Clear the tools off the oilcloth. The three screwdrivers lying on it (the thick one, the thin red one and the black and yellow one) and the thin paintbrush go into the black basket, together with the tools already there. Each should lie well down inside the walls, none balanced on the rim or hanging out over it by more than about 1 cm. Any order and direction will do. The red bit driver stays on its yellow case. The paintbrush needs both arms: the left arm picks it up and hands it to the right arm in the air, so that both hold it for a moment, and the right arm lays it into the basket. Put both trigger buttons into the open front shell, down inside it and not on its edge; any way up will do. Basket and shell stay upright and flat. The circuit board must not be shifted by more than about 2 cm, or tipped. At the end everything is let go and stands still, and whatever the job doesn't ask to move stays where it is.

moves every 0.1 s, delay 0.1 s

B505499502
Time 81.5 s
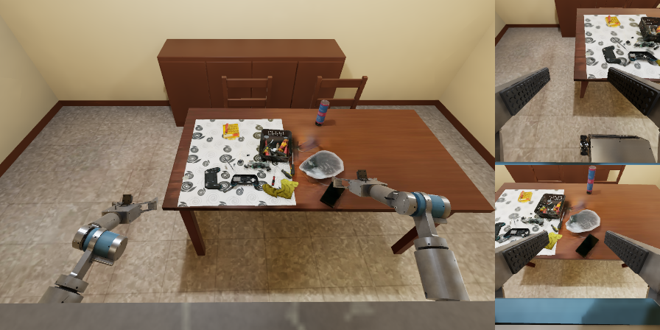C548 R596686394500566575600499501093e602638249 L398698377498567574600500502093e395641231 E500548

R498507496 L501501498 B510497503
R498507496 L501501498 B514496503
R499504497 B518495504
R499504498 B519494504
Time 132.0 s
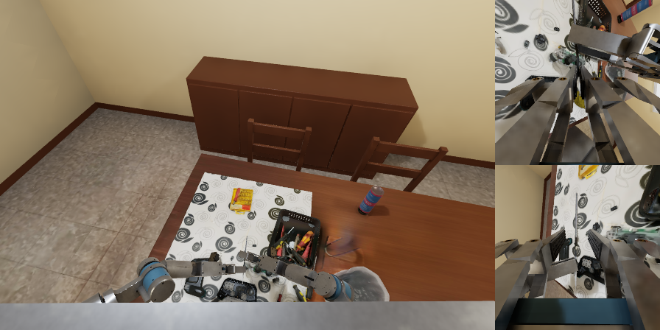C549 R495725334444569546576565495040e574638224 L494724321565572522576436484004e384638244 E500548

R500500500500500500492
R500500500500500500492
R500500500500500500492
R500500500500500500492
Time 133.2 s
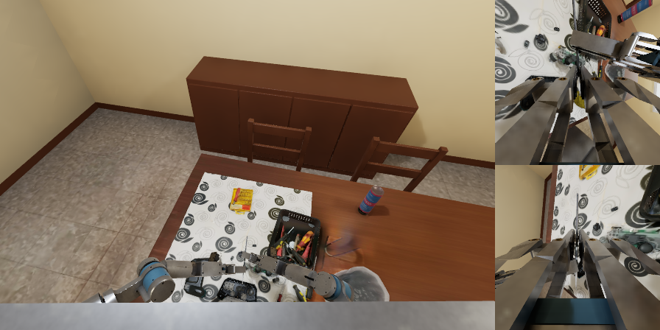C549 R495725335444569546576565495005e574638224 L494724321565572522576436484004e384638244 E500548

hold
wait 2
R500500500500500499506
hold
hold
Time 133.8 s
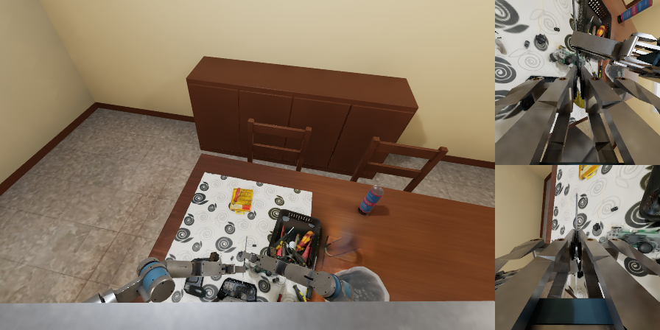C549 R495725335445569546576565495004e574638224 L494724321565572522576436484004e384638244 E500548

hold
hold
L500500500500500500518
L500500500500500500518
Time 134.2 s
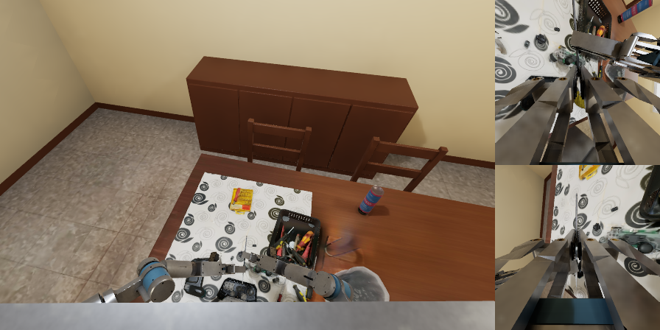C549 R495725335445569546576564495004e574638224 L494724321565572522576436484007e384638244 E500548

L500500500500500500512
hold
hold
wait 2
L486484497499500500529
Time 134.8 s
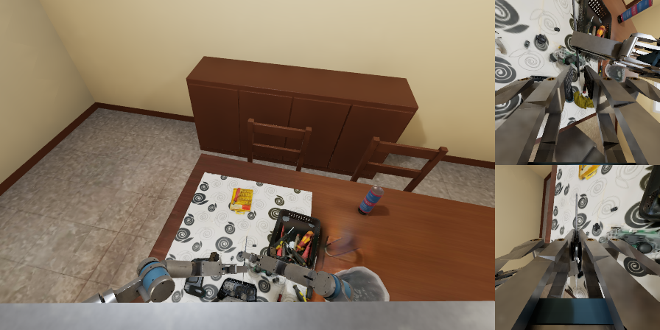C549 R495725335445569546577564495004e574638224 L494724321565572522576436484020e383638244 E500548

L472467493500500500529
L468462495500500501518
L469461497
L469460499
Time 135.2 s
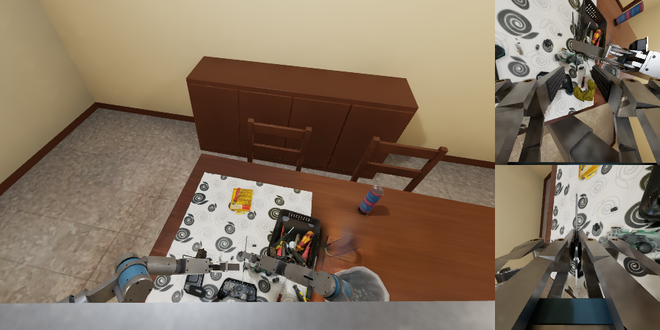C549 R495725335445569546577564495004e574638224 L484710319565572522576437484048e373635241 E500548

L469461499
L483479500
L496497500
hold
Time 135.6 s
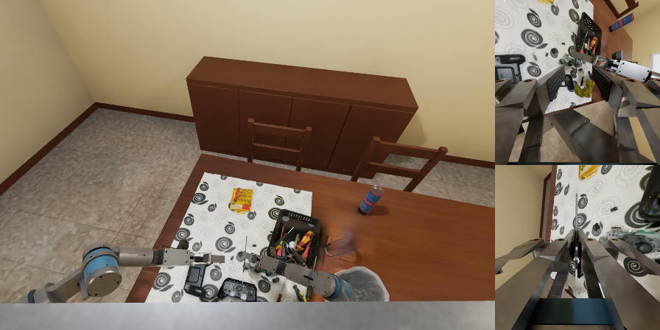C549 R495725335445569546577564495004e574638224 L474697320565573523576437484048e364631240 E500548

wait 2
R504503502e502501502
R516511509499501496500e504502510
R533520520497503490500e505503520
R549525530496505486500e506502528
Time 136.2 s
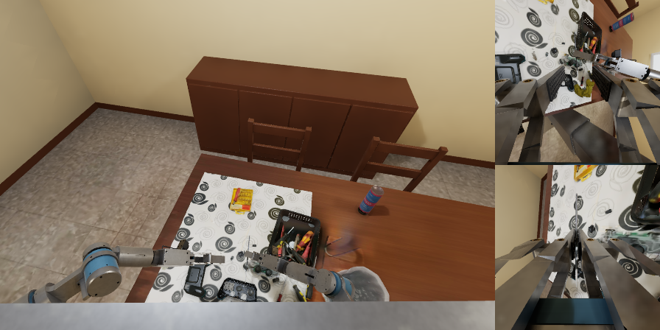C549 R500728337449572546579561493004e575638227 L474697320565573522576437484048e364631241 E500548

R564524538496508484500e507502533
R574519543497510482500e508500535
R577512544499511483500e508499534
R573505541500511485500e507498530
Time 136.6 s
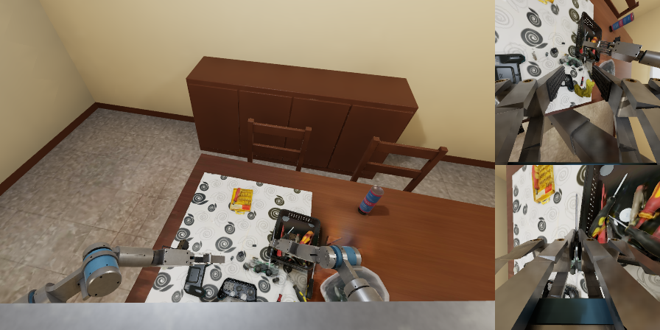C549 R528738353474585547589540478004e578639241 L474697320565573522576437484048e364631241 E500548

R559500532500510488500e505497524
R536498520500506492500e502498515
R514498509501502497500e501499506
R502499502
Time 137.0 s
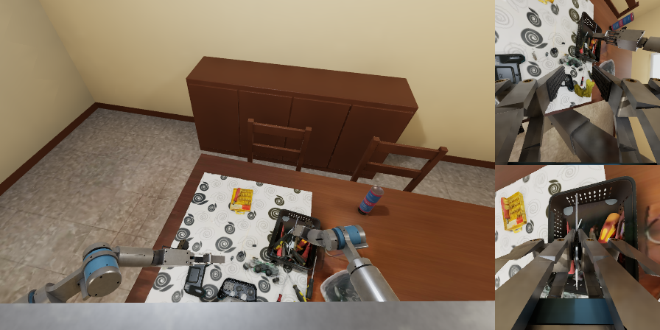C549 R549738365492587548591526467004e580638249 L474697320565573522576437484048e364631241 E500548

hold
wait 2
R500506500500500500490
R500512499
R500514500
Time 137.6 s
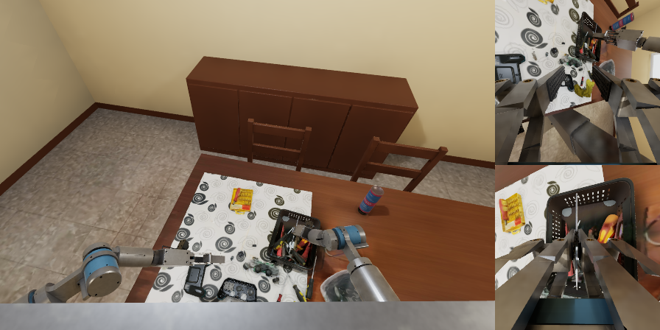C549 R550740365493587549591526466004e580638250 L474697320565573522576437484048e364631241 E500548

R500514500
R500513500499499499496
R500511500
R500510500
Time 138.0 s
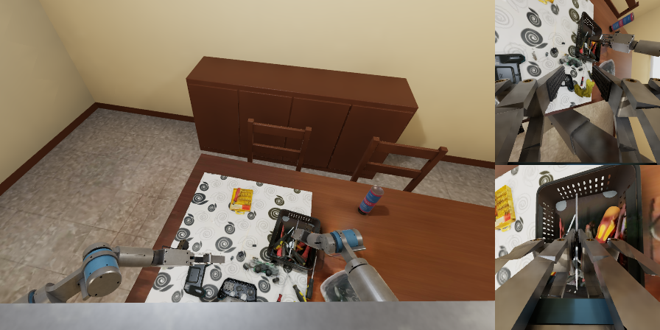C549 R550746364493588548591525466004e580637252 L474697320565573522576437484048e364631241 E500548

R500510500
R500509501
R500509501
R500508500
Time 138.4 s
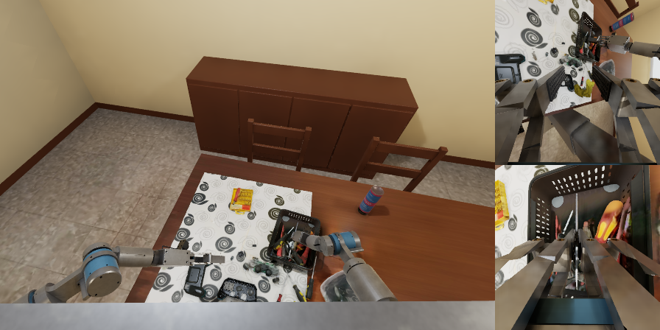C549 R550750364493588548591525466004e579637255 L474697320565573522576437484048e364631241 E500548

R500506500
R500503501500500500514
R500500500500500500511
R499500500500500500509
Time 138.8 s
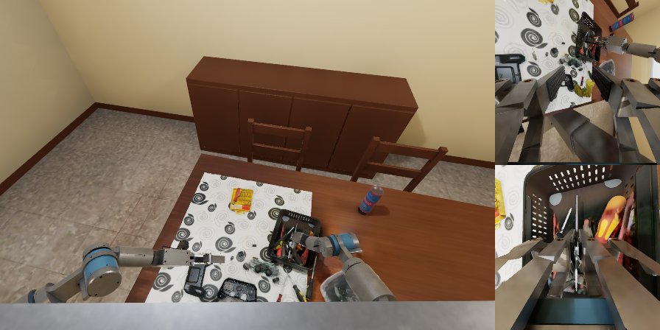C549 R550753364493588548591525466009e579636256 L474697320565573522576437484048e364631241 E500548

hold
hold
hold
R500483500
R500467500
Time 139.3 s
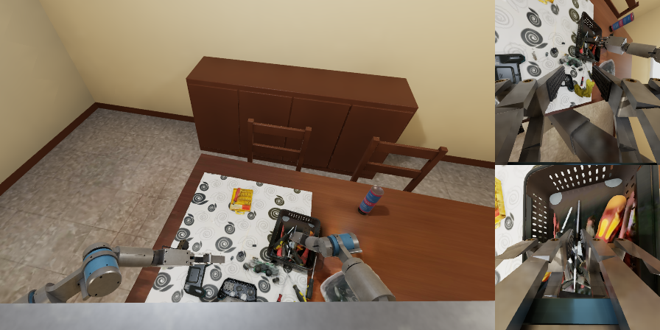C549 R550751365493588548591525466013e579636255 L474697320565573522576437484048e364631240 E500548

R502466493500500500530
R503468487500500500530
R504471480500500500519
R505473476
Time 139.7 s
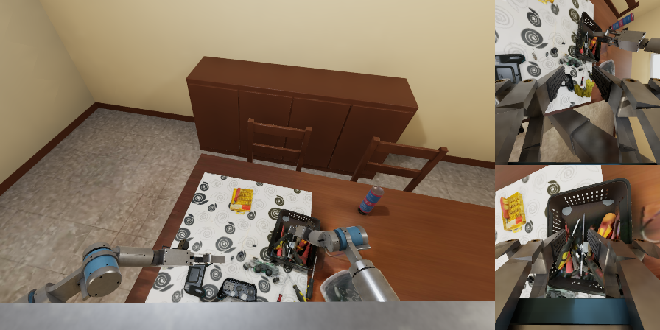C549 R550735362493587549591526467041e581638247 L474697320565573522576437484048e364631241 E500548

R503487484
R501498495
hold
hold
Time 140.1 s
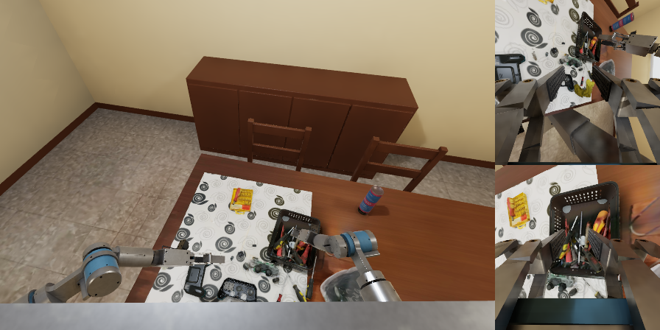C549 R551730357493587549591526467042e582639239 L474697320565573522576437484048e364631241 E500548

hold
R502484488
R505467477
R503479484
R501497495
hold
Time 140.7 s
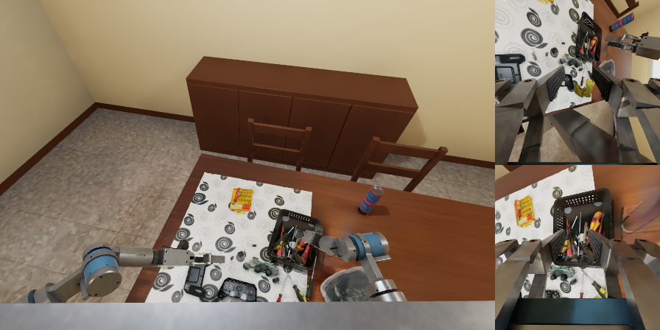C549 R552721351493587549591526467042e583639233 L474697320565573522576437484048e364631241 E500548

hold
R507517480493500498500e494499498
R520552429477500493500e479497494
R522568387465500490500e470495492
R511548401471499493500e475495494
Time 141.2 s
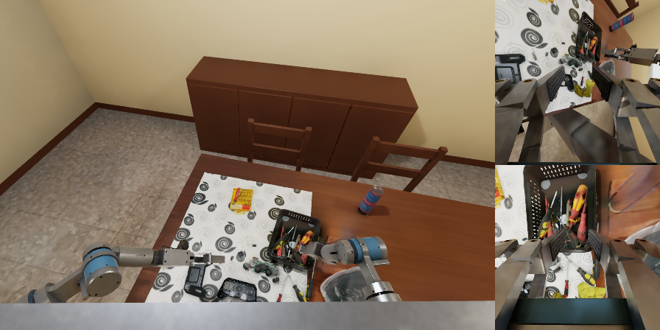C549 R558736332500596528592511463042e579639232 L474697320565573522576437484048e364631240 E500548

R502517457488499498500e489498496
R499503492
hold
hold
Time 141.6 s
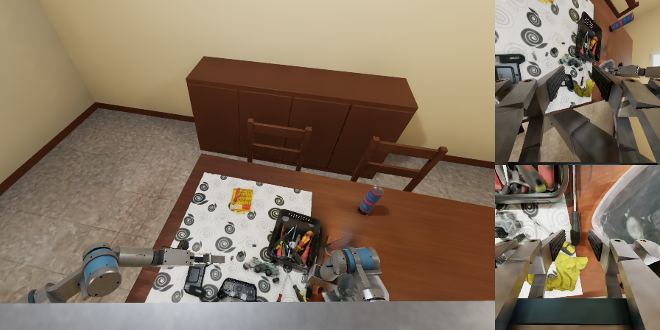C549 R560746310504600508593499462042e573638230 L474697320565573522576437484048e364631240 E500548

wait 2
R500505502500500500496
R500511502
R499514502
R499514502500499500500
R500508502
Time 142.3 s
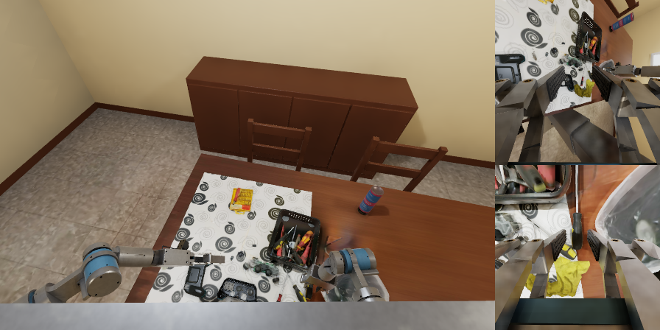C549 R560750312503600508593500463039e573638232 L474697320565573522576437484048e364631240 E500548

R500507501
R500511500
R500510500e507502503
R500507500e507502502
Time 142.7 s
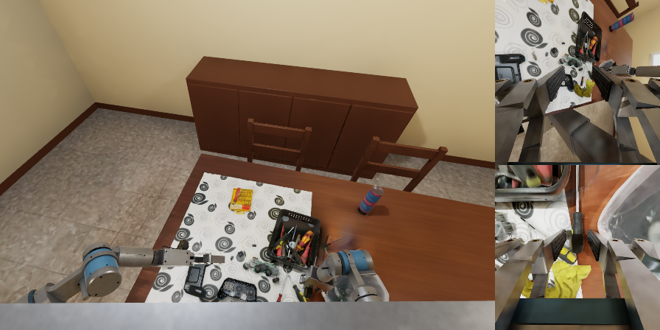C549 R560754312503600508593500463039e574638233 L474697320565573522576437484048e364631240 E500548

R501503500500500500460
R500500500500500500460
R500500500500500500475
R500500500500500500475
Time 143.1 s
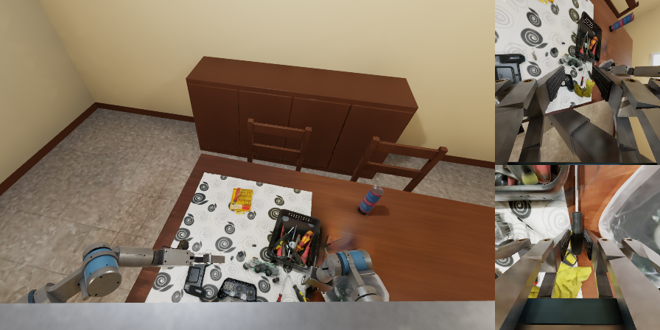C549 R560755312503600508593500463025e575638234 L474697320565573522576437484048e364631240 E500548

R500500500500500500475
R502485499
R504470499
R501463501
R498460504
R492463514
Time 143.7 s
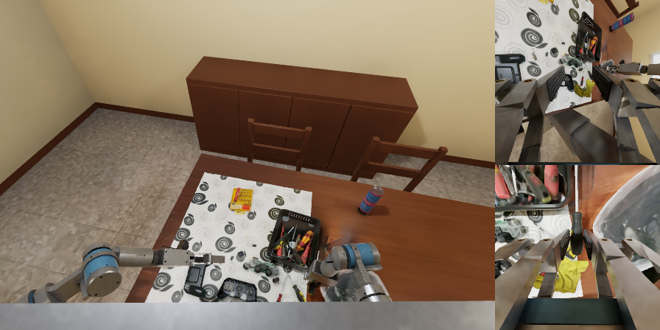C549 R560742314503600509593500463025e575638233 L474697320565573522576437484048e364631240 E500548

R488467523
R493481516
R498495505
hold
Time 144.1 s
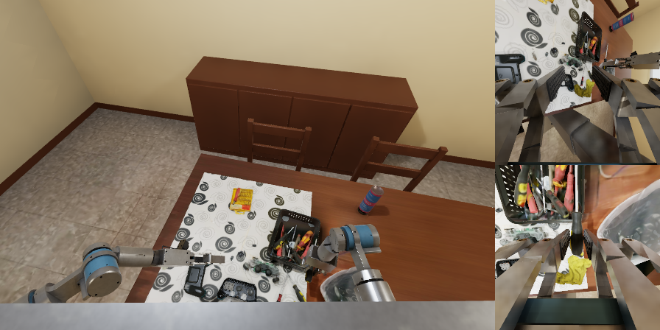C549 R557731321503599510593501463025e572638237 L474697320565573522576437484048e364631240 E500548

hold
hold
R493501508502500501490e502501504
R476505529505501504490e507501518
R460509550508502507490e512500536
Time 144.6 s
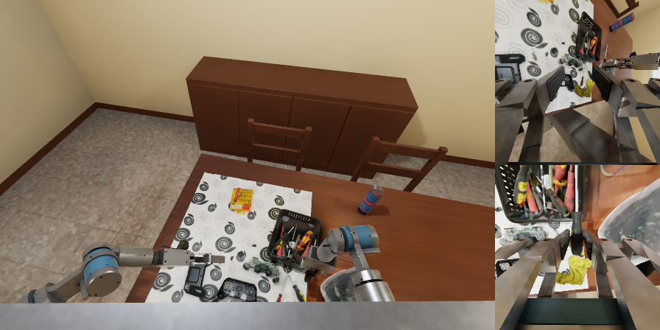C549 R554732322502599510593502463025e573638239 L474697320565573522576437484048e364631241 E500548

R460510560509504507490e515497547
R473511558507507506490e516494549
R488509550506507504490e514492542
R499505532504505502490e509494526
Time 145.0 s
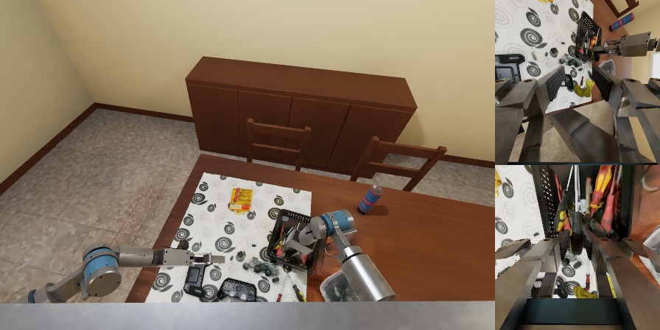C549 R540737345493597521588516456025e579636255 L474697320565573522576437484048e364631240 E500548

R500501513e504497511
R499500503
hold
hold
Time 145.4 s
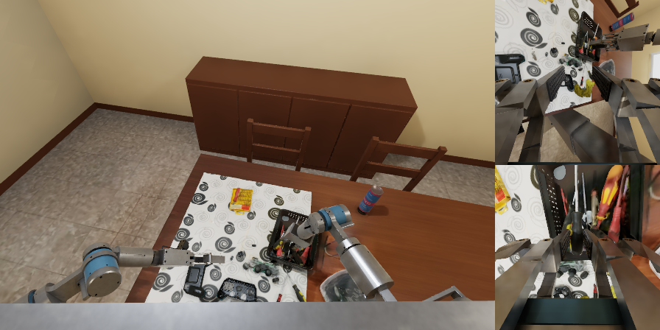C549 R540738351493597524587518454025e581635261 L474697320565573522576437484048e364631240 E500548

hold
R501505500
R501512500
R501514500
R501511501
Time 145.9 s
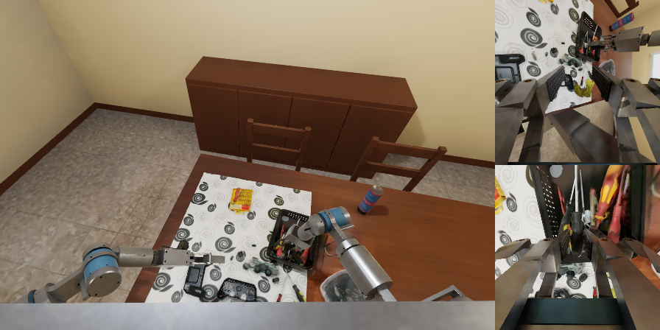C549 R541742351493597524587518453025e581635262 L474697320565573522576437484048e364631240 E500548

R500510501
R500511501
R499509500
R499506500
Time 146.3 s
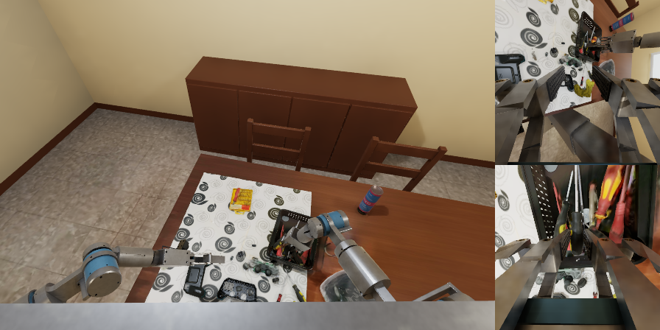C549 R541746351493597524586518453025e580635263 L474697320565573522576437484048e364631240 E500548

R500503500500500500514
R500500500500500500511
R500500500500500500510
hold
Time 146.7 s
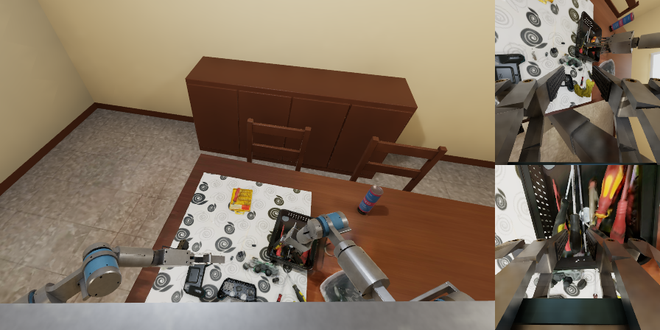C549 R541748351493597524586518453034e580634263 L474697320565573522576437484048e364631240 E500548

hold
hold
R500480497500500500507
R501461493500500500507
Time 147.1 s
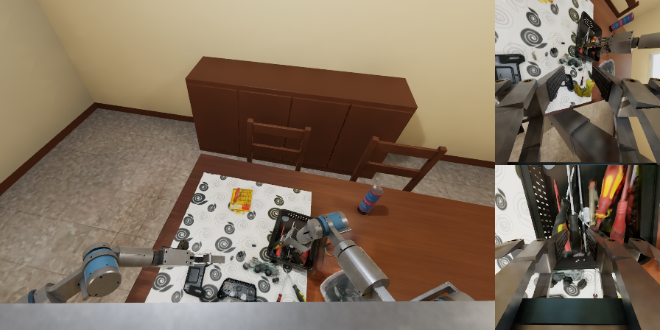C549 R541746351493597524587518453035e580635262 L474697320565573522576437484048e364631240 E500548

R505462481500500499505
R507466471
R505483480
R502498495
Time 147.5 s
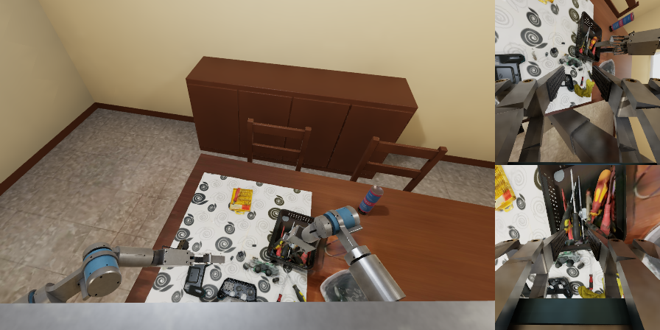C549 R541730344493597525587518454040e584638254 L474697320565573522576437484048e364631241 E500548

hold
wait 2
R500500499500497500500e503500500
R501502496502490498500e512501500
R501505490503480495500e524502499
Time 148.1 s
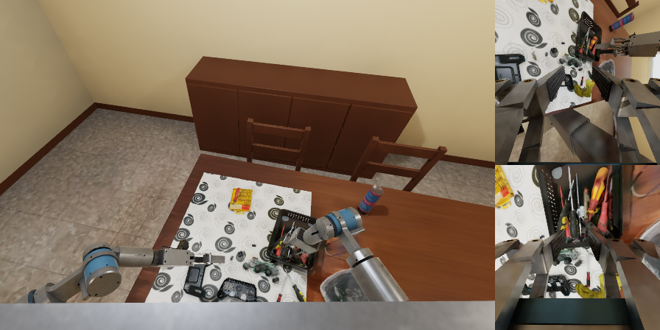C549 R542730342493597524589517457040e587638252 L474697320565573522576437484048e364631240 E500548

R502509481503472493500e532501498
R504516467502468492500e538500495
R508521456500466491500e542498495
R512525446498467492500e541496495
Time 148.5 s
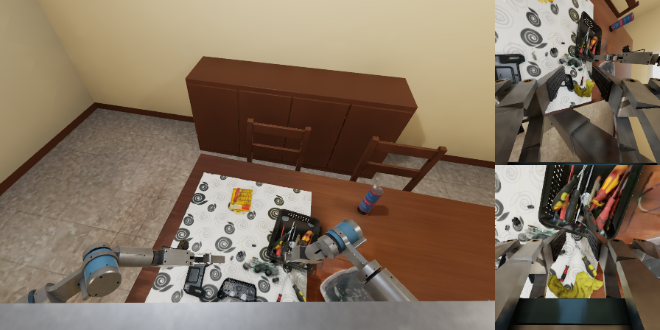C549 R543736330493597524600507500040e600638251 L474697320565573522576437484048e364631241 E500548

R515524445496472494500e537494494
R515520451496478495500e529494496
R510512470497487497500e517496498
R505504488499495499500e506498499
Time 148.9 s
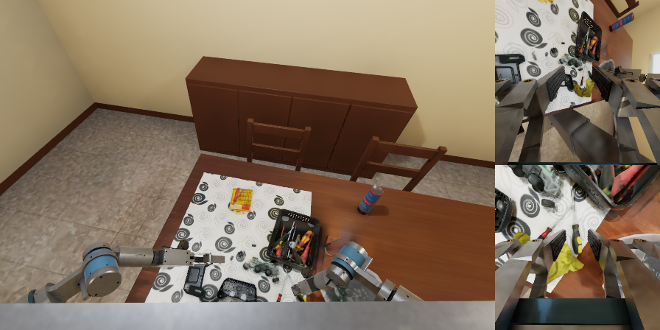C549 R548745309493598517593500537040e614636249 L474697320565573522576437484048e364631241 E500548

R501500498
hold
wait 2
R499506502
R498512503499499500500
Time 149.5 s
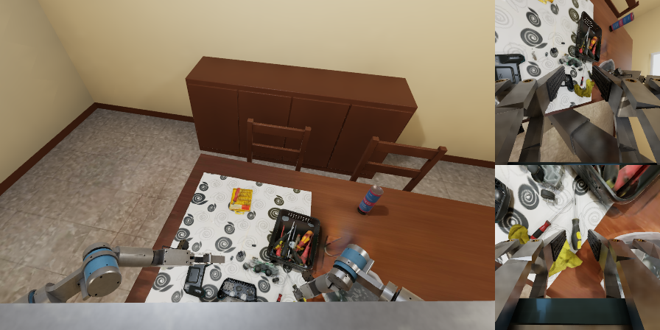C549 R549746308493598516592500540040e615636249 L474697320565573522576437484048e364631241 E500548

R498514502499498500500
R497513503500498500500e489504495
R498510502e489504493
R498509502
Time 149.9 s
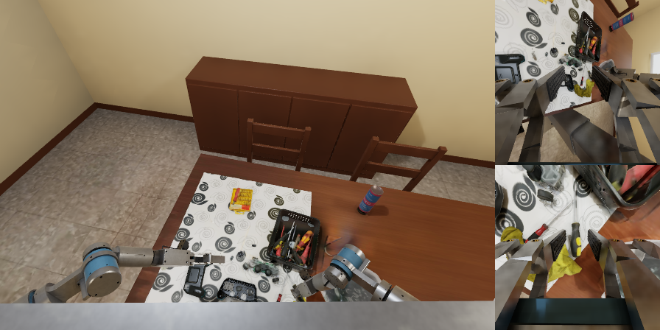C549 R548750311493598516590500543040e612637250 L474697320565573522576437484048e364631241 E500548

R499512499
R500510500
R500506500
R499503500500499500460e495502495
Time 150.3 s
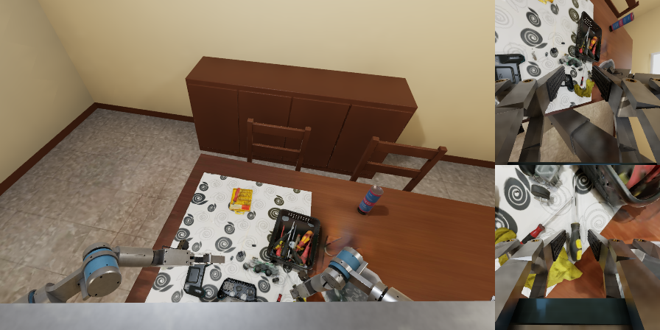C549 R548755311493598516591500542040e610637249 L474697320565573522576437484048e364631241 E500548

R499501500500499500460e496502495
R500500499500500500473
R500500500500500500480
R500500500500500500481
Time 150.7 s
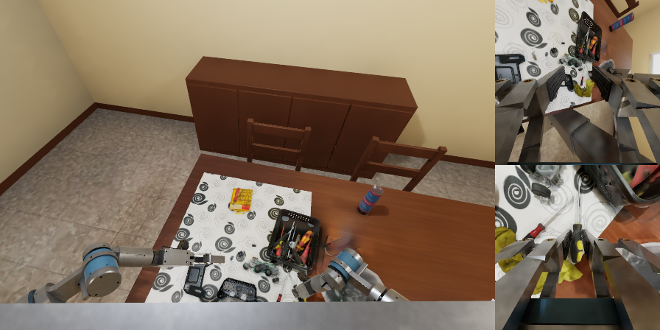C549 R547755311492598516590500543020e609638248 L474697320565573522576437484048e364631241 E500548

R500500499500500500481
R501485496
R501470492
R502463498
R502460505
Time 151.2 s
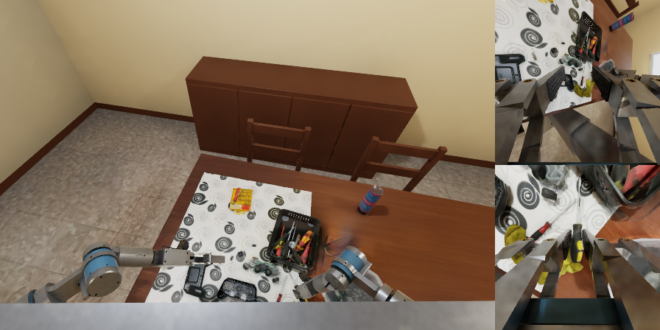C549 R547747309492598516590500544020e612637247 L474697320565573522576437484048e364631241 E500548

R503463517
R503467527
R502482518
R500496504
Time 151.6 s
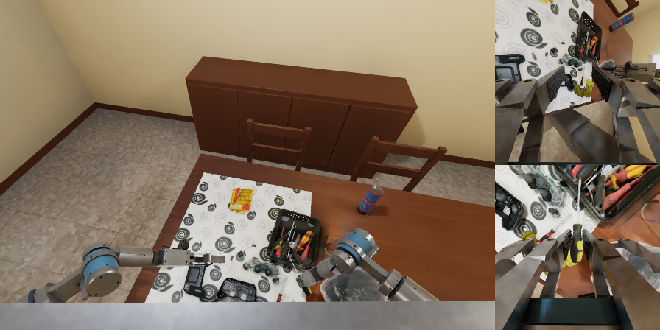C549 R548733316493598516590500543020e614636250 L474697320565573522576437484048e364631240 E500548

hold
hold
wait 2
R500500510501503501490e497500502
R501501534503512503490e489501508
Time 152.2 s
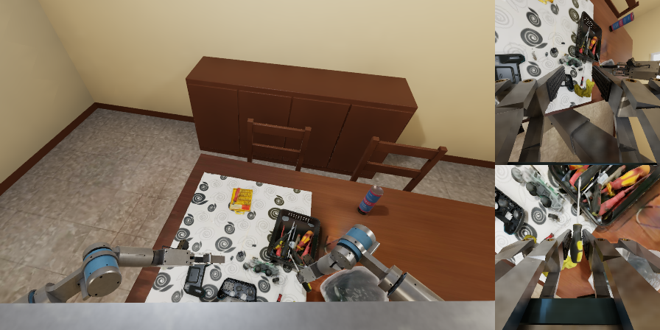C549 R548732317492598517591500542020e613635252 L474697320565573522576437484048e364631241 E500548

R503503559504521505490e479501515
R506505573505527506490e472501520
R506506575505531508490e468499522
R506508565503530509490e467497522
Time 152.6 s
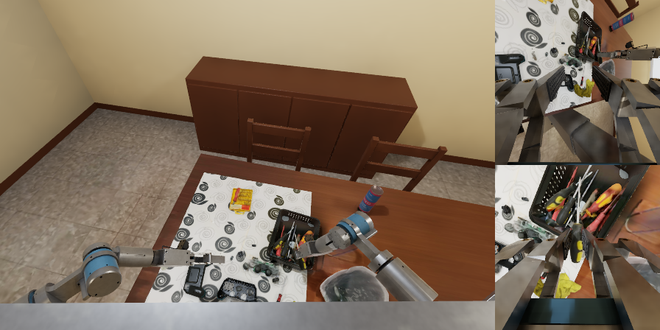C549 R551734341492597525599506509020e605636257 L474697320565573522576437484048e364631241 E500548

R503509549501526508490e470496520
R500509533500520506490e476496515
R498506517500512504490e485497508
R498502506500504502490e495499502
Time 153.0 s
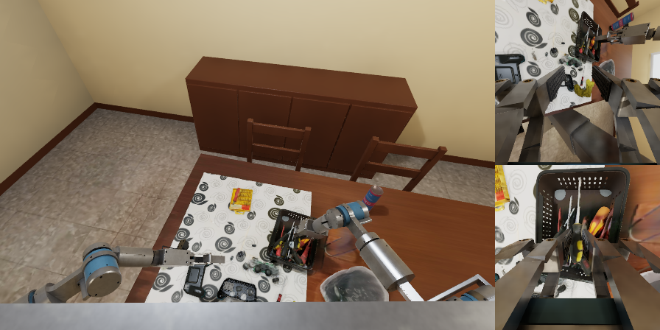C549 R552738360491595529595516475020e594634265 L474697320565573522576437484048e364631241 E500548

hold
hold
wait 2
R500506500
R501512501
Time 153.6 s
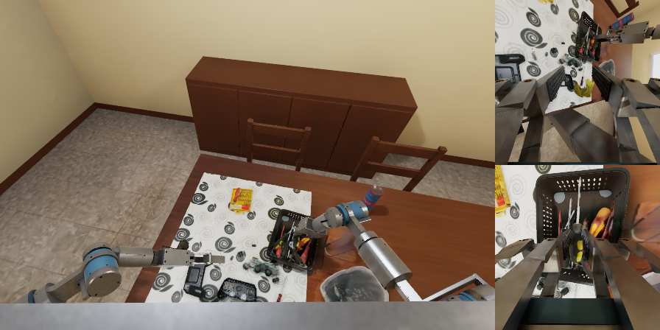C549 R552739361491595529595517472020e592634266 L474697320565573522576437484048e364631240 E500548

R501513501501500500490
R500507500
R499507499
R500510500
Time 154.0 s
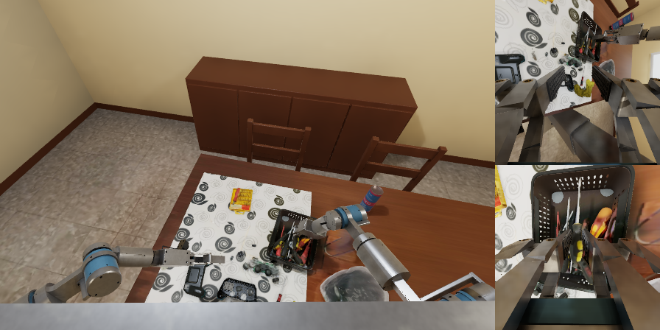C549 R553743362491595531594518472020e591634266 L474697320565573522576437484048e364631241 E500548

R500509500
R500507500
R499503500500500500514
R500500500500500500511
